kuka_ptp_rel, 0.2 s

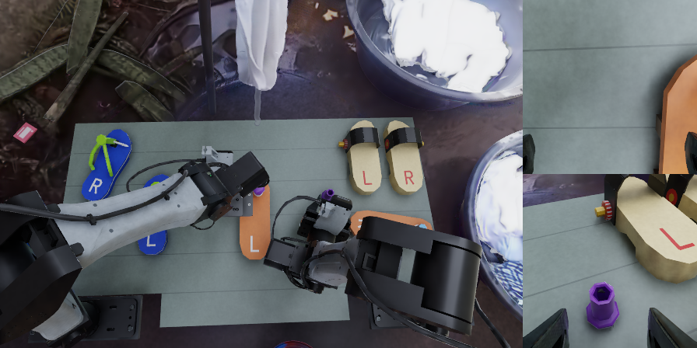R joints 69 118 35 -11 66 92, 224 -177 130, 84 -34 -41, -37 -93 2, 51. L joints -54 109 65 -40 -13 -52, 234 75 162, 25 5 -97, -2 -100 -6, 97. Camera 55 3 883, 31 -3 -95, -3 -100 2

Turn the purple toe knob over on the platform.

R: PTP_REL {A1 -1.79, A2 1.29, A3 -1.47, A4 6.40, A5 0.17, A6 -7.37}
R: GRIP(50.2)
L: GRIP(98.2)
